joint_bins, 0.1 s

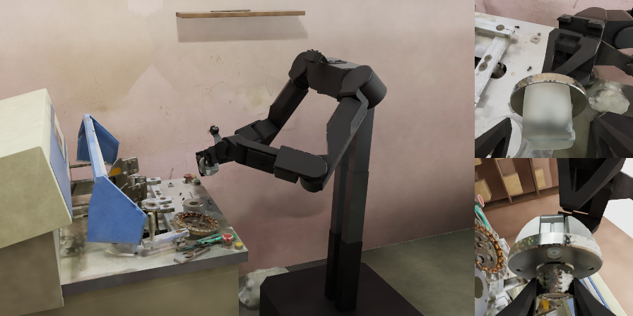R joints -26 20 31 -61 42 -9 -63, 497 -90 155, 27 93 24, 12 -28 95, 30. L joints 45 -19 -49 80 52 -34 -52, 482 -34 190, 18 -76 -63, -97 -25 2, 70. Camera 996 1621 834, -32 -88 -34, -94 35 0

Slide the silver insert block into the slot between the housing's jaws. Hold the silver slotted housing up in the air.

128 128 128 128 128 128 128 0 123 128 132 126 122 124 145 200
